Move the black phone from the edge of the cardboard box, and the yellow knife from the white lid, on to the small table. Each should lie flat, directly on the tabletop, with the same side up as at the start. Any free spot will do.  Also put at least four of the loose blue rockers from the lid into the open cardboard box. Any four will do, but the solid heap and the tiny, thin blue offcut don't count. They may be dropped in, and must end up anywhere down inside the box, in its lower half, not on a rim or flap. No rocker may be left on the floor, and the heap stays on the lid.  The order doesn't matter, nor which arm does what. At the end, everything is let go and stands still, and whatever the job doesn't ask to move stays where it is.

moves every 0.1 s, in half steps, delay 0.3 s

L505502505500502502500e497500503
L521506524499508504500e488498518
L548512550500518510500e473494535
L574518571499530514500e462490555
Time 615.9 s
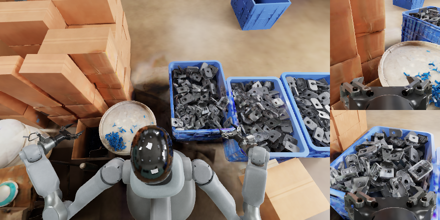C565 R604759340472557577593498536097e598727197 L348760338540558571587502450097e367730213

L599522583500538518500e454484571
L618526590500544525500e451478585
L640528587499550529500e450468597
L654528580503556532500e453458610
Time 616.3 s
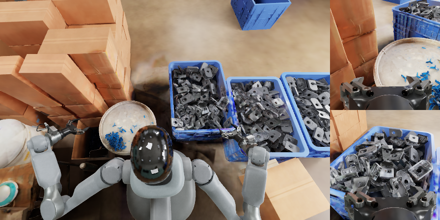C565 R604759340472557577593498536097e598727197 L358763349545562564578508438097e361728222

L663532566504560536500e460448618
L666536546503564538500e468436626
L665538525505566538500e480424629
L651544503505566540500e493414626
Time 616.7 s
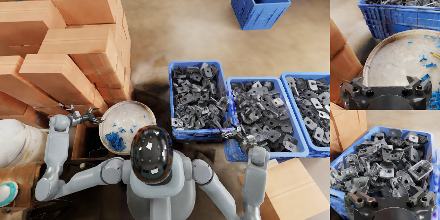C565 R604759340472557577593498536097e598727197 L386769367551572547546523415097e352721243

L637552479505568540500e508408623
L614552463503566538500e520398614
L583556446501562539500e535392603
L558554438499560539500e546394593
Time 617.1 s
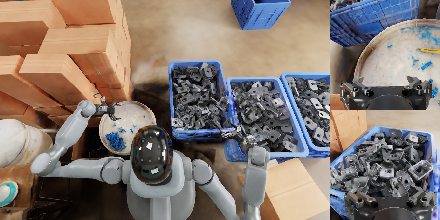C565 R604759340472557577593498536097e598727197 L418777372545585527494534406097e349705269

L533552432497556536500e555398579
L510546432496550534500e558404565
L492540432495544532500e562412552
L479530440495538528500e561420539
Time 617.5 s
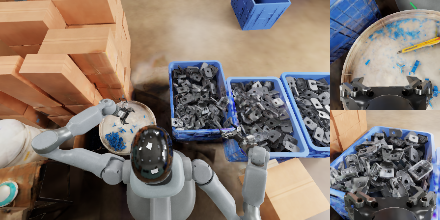C565 R604759340472557577593498536097e598727197 L433788362528595512445526421097e356683290

L472524446494530523500e555432528
L472516454493522519500e547446519
L475510467495516513500e536462513
L484504482498510508500e521478507
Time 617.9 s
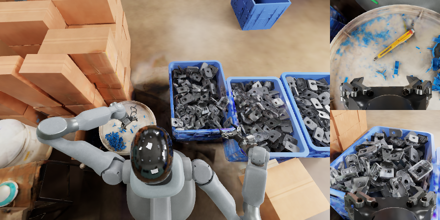C565 R604759340472557577593498536097e598727197 L430795350509600503420509441097e368666301

L492502492e508492502
hold
hold
hold
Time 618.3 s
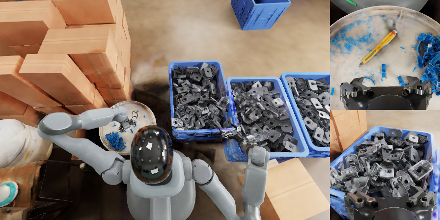C565 R604759340472557577593498536097e598727197 L426797344501600500414501449097e375659303

hold
L502524500500500500460
L501544502500500500460
L501544502498500500460
L501522504500500500460
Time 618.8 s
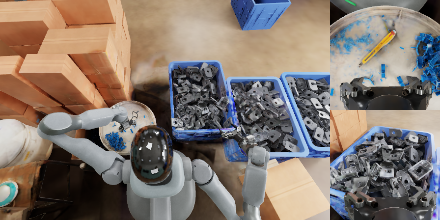C565 R604759340472557577593498536097e598727197 L426798344501600500414501449091e375659304

L501518506502500500472
L501522504500500500485
L501522502
L500516508
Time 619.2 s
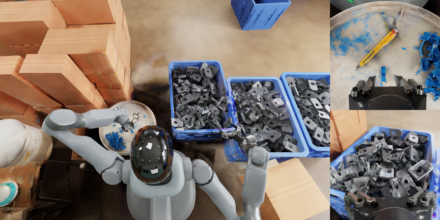C565 R604759340472557577593498536097e598727197 L426805344501600500414501450036e376662309

L501514506
L501512506
L501510504
L501510506
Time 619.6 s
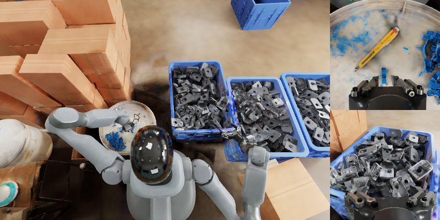C565 R604759340472557577593498536097e598727197 L426809344501600499414500450027e377664312

L501512504
L501508506
L501502504
L501498504
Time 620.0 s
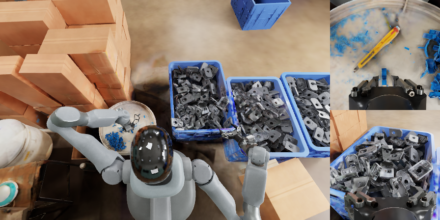C565 R604759340472557577593498536097e598727197 L426811344501600499414500450027e378665313

L501498504
L501500504
L501500504
hold
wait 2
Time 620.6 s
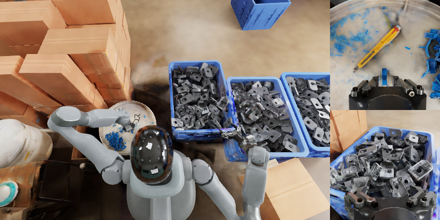C565 R604759340472557577593498536097e598727197 L426812344501600499414500450027e378666314

hold
L500500500500500500473
L500500500500500500473
L500500500500500500483
L500500500500500500490
